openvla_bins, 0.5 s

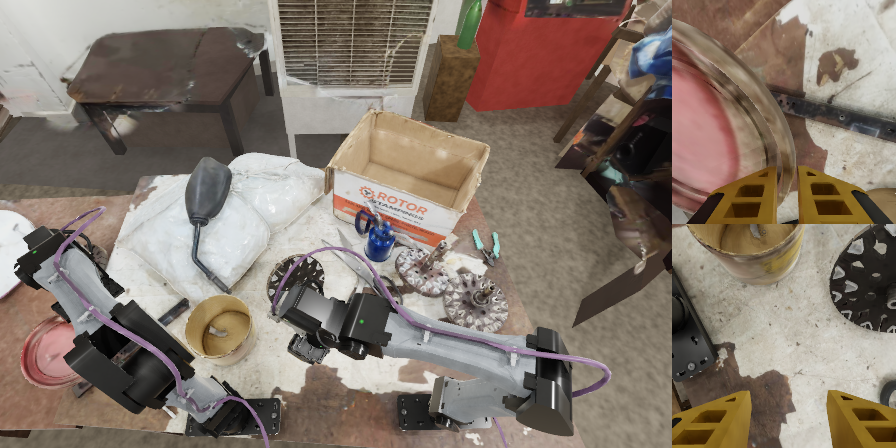R -65 222 704, -44 32 84, 45 -73 51, 39. L -496 195 733, -28 64 72, 50 -54 67, 8. Camera 899, 1 -56 -83

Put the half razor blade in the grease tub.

128 129 128 127 128 128 107 140 126 129 126 131 131 0
